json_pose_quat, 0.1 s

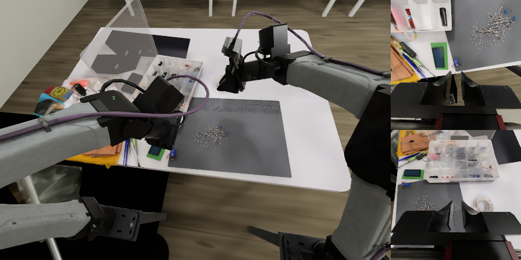R 472 -7 123, 16 89 -43, 98 -18 0, 22. L 245 143 102, 39 -7 -92, -20 -98 -1, 25. Camera 62 2 564, 45 12 -89, 13 -99 -7
{"right": {"position": [0.472, -0.007, 0.123], "rotation": [0.342, -0.649, -0.542, -0.410], "gripper": 0.022}, "left": {"position": [0.245, 0.143, 0.102], "rotation": [0.016, 0.975, -0.100, 0.200], "gripper": 0.025}}

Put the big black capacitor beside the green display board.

{"right": {"rotation": [0.342, -0.650, -0.541, -0.410]}, "left": {"position": [0.246, 0.143, 0.101], "rotation": [0.017, 0.975, -0.100, 0.199], "gripper": 0.026}}
